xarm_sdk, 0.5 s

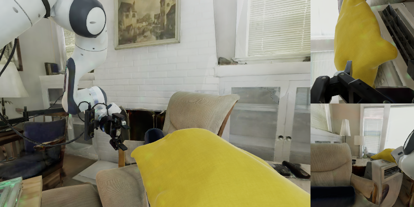R 427 127 305, 20 -95 -24, -6 23 -97, 87. Camera 204 -437 532, 52 84 -14, 85 -53 -1
arm.set_servo_cartesian([426.5, 126.8, 305.2, -103.8, -0.4, -168.0])
arm.set_gripper_position(844)

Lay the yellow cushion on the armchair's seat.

arm.set_servo_cartesian([435.7, 120.9, 289.9, -96.7, 0.2, -169.0])
